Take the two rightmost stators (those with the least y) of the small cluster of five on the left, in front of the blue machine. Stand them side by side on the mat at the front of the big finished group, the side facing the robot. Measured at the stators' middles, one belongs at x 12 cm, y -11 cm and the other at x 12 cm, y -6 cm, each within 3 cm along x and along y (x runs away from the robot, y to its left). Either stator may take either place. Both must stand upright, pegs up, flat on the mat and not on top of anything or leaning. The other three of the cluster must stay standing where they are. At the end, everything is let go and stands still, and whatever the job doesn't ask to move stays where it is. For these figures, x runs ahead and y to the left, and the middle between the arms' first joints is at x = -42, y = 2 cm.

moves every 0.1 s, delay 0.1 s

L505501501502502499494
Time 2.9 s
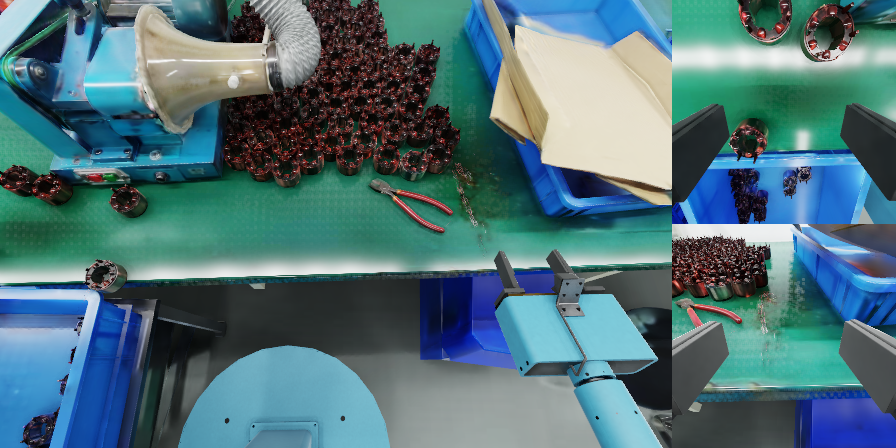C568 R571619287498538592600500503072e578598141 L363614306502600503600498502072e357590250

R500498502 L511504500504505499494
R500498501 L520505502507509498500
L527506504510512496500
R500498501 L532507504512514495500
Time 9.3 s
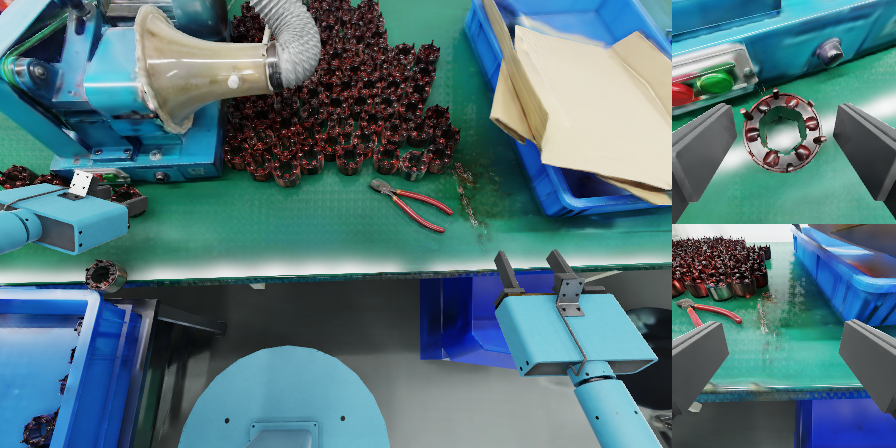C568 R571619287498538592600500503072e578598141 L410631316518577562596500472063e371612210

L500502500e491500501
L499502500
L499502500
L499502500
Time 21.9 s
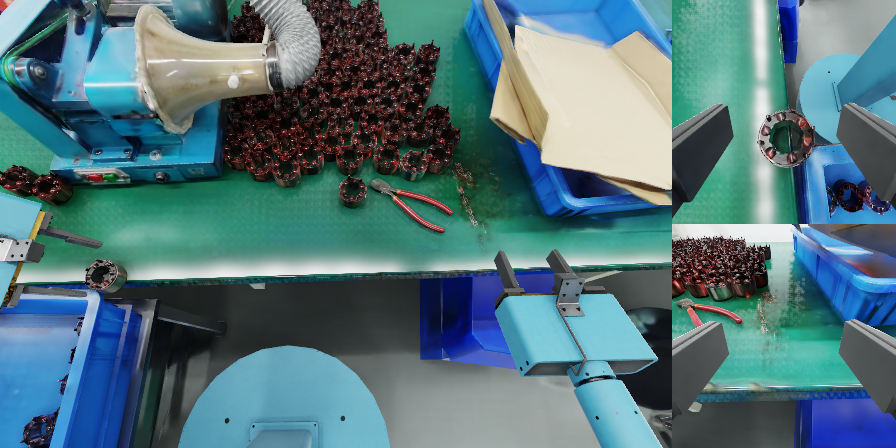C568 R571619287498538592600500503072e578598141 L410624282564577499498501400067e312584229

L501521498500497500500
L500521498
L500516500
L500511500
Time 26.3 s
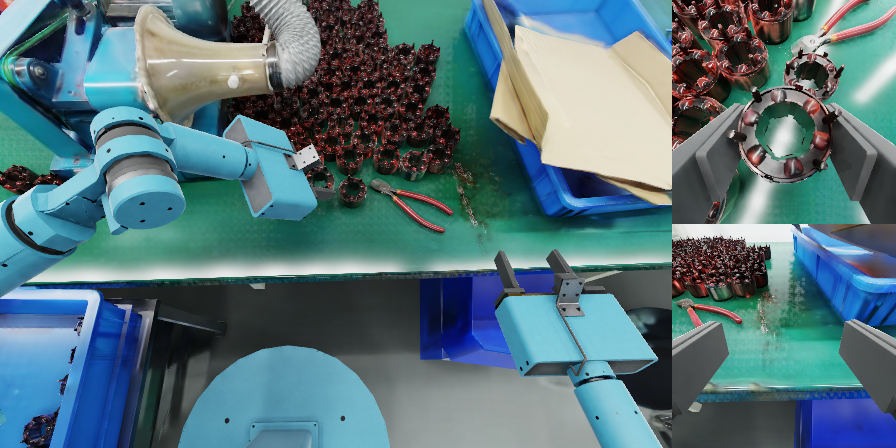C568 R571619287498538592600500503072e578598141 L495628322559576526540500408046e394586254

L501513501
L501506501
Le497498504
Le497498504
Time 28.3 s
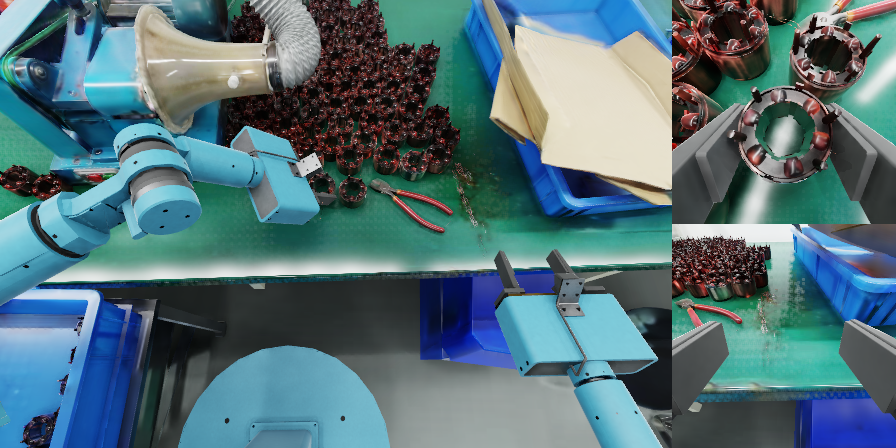C568 R571619287498538592600500503072e578598141 L496634322559576526541500409046e394586254

L500502500
hold
L500500500
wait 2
L500500499
L499499499
hold
L500499500500500500514
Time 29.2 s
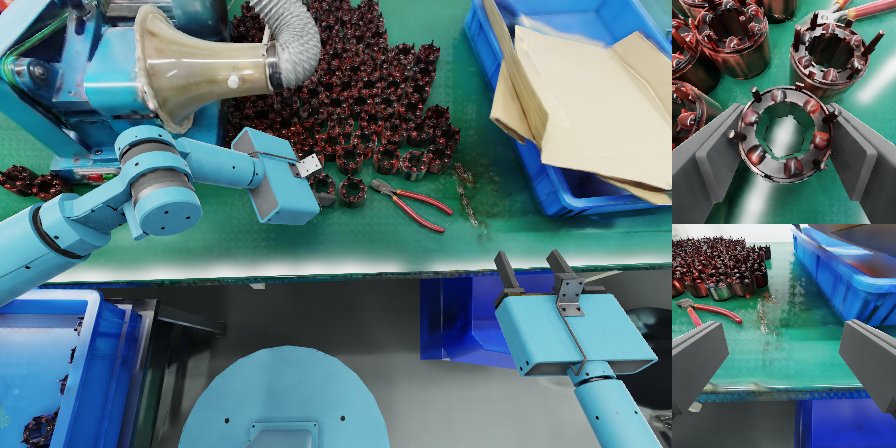C568 R571619287498538592600500503072e578598141 L496634322559576526541500409046e394586254

L500499500500500500511
L500500500500500500508
hold
hold
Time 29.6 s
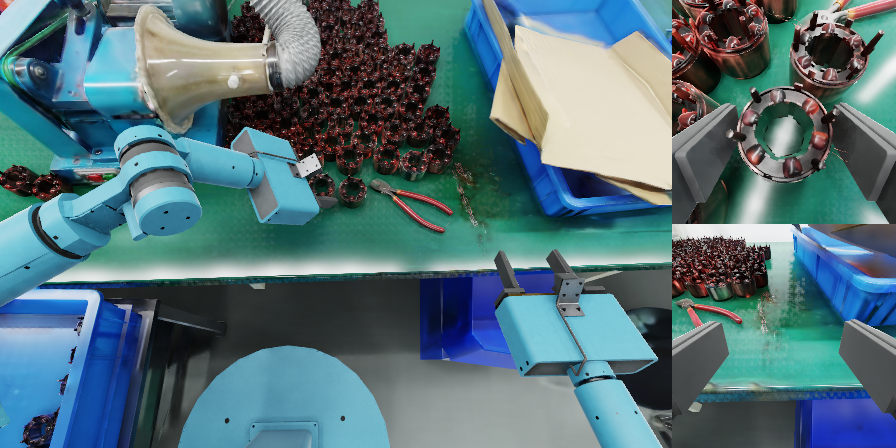C568 R571619287498538592600500503072e578598141 L496634322559576526541500409057e394586254

hold
L500492499
L500484499
L499473499
L497464498
L488463494
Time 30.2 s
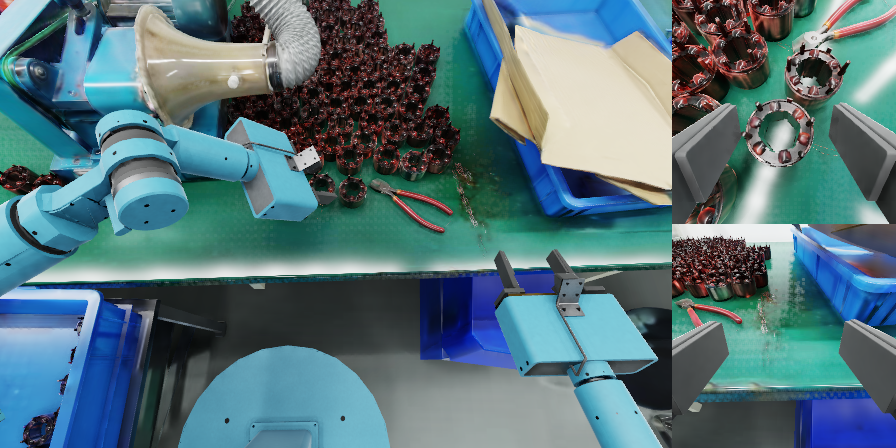C568 R571619287498538592600500503072e578598141 L495623321559576526541500409057e392585255

L479465490
L476474490
L476482490
L481489492
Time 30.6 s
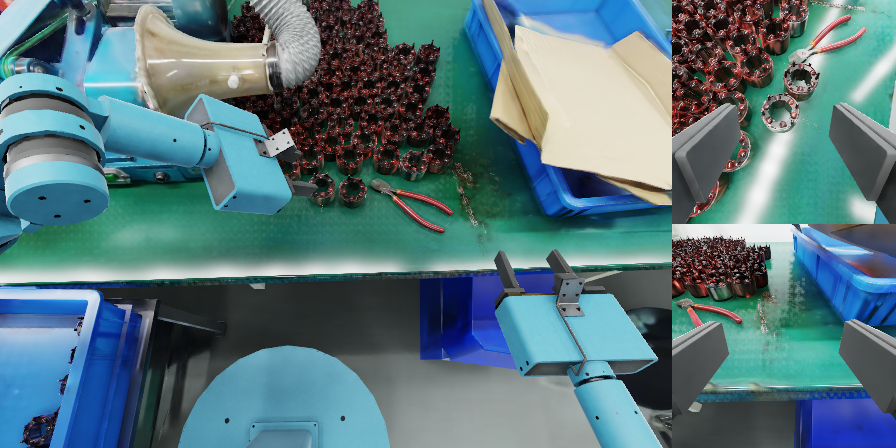C568 R571619287498538592600500503072e578598141 L485611317559576527540500409057e386585257

L487492494
L493497497
hold
hold
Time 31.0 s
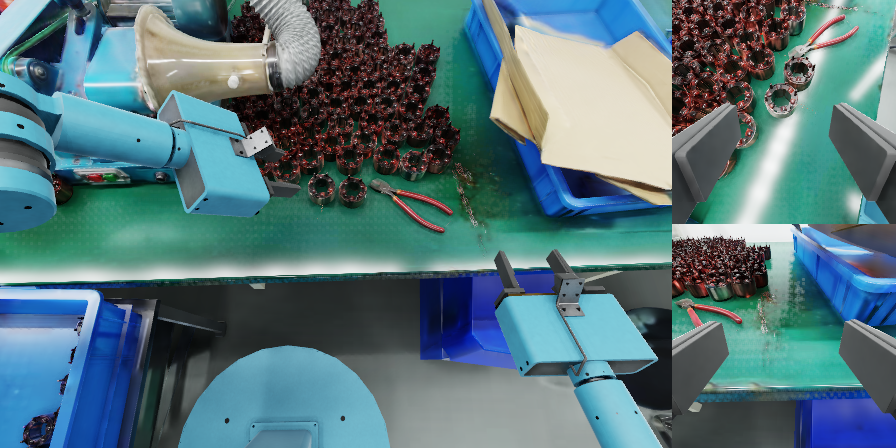C568 R571619287498538592600500503072e578598141 L482609315559576527540501409057e382586257

hold
hold
hold
hold
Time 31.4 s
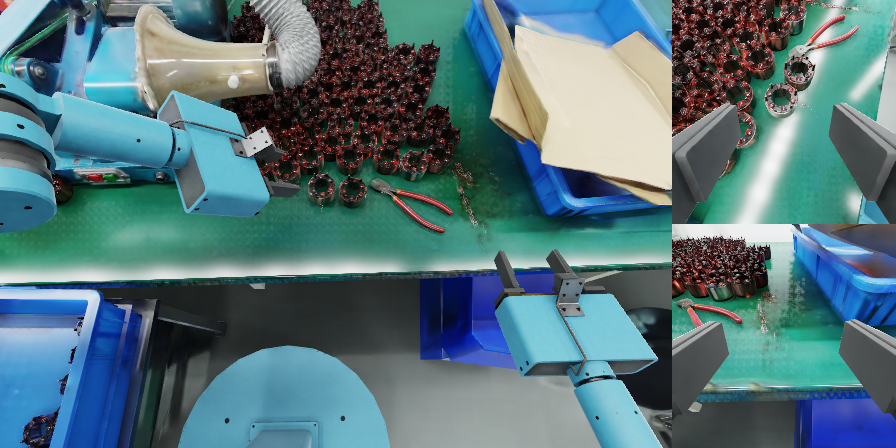C568 R571619287498538592600500503072e578598141 L482609315559576527540501409057e382586257

hold
hold
hold
hold
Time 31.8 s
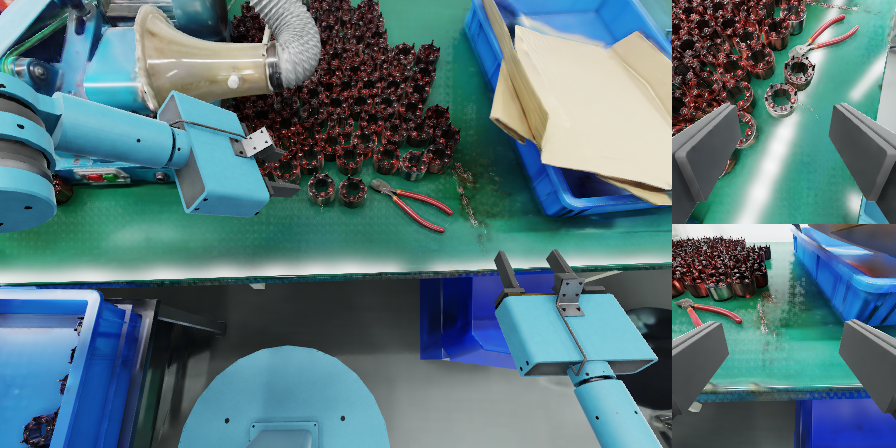C568 R571619287498538592600500503072e578598141 L482609315559576527540501409057e382586257

hold
hold
hold
hold
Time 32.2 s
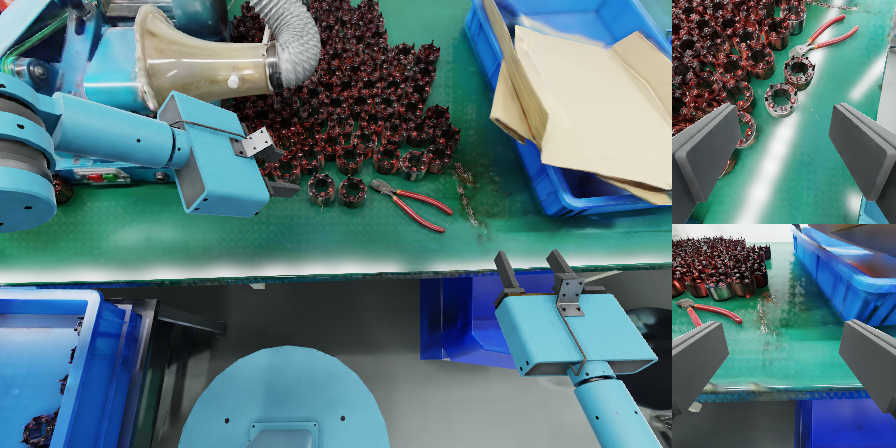C568 R571619287498538592600500503072e578598141 L482609315559576527540501409057e382586257

done
